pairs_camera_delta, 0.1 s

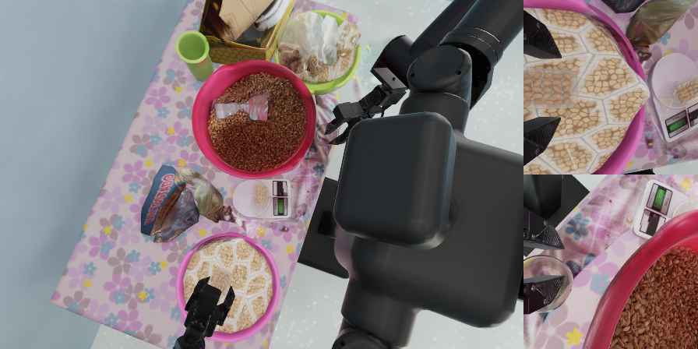R 247 -133 924, -37 33 87, -35 -91 20, 31. L -133 343 807, 14 -20 97, 92 38 -6, 67. Camera 1027, 0 -15 -99

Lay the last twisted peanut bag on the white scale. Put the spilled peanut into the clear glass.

R: position x=-1 y=+2 z=+1 rotation rx=+0.1 ry=+0.0 rz=-0.1 grip=-1 | L: position x=-1 y=-1 z=+0 rotation rx=+0.0 ry=-0.2 rz=-0.1 grip=+1
